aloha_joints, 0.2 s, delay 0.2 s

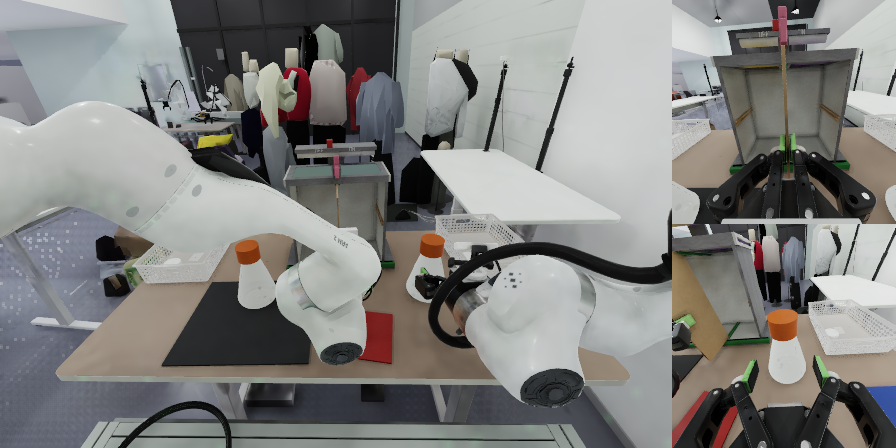R joints 33 -29 -4 -171 -142 136 156, 434 -257 131, 97 5 -23, 5 -100 0, 81. L joints -34 18 -22 -126 120 103 -143, 535 -17 155, 100 3 2, 3 -100 -1, 5. Camera -102 -43 547, 88 4 -47, 3 -100 -4
[-0.596, 0.308, -0.391, -2.201, 2.097, 1.800, -2.499, 0.06, 0.570, -0.514, -0.074, -2.981, -2.472, 2.370, 2.728, 0.99]

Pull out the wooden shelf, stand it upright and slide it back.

[-0.589, 0.334, -0.375, -2.170, 2.121, 1.810, -2.500, 0.00, 0.570, -0.514, -0.074, -2.981, -2.472, 2.370, 2.728, 1.00]
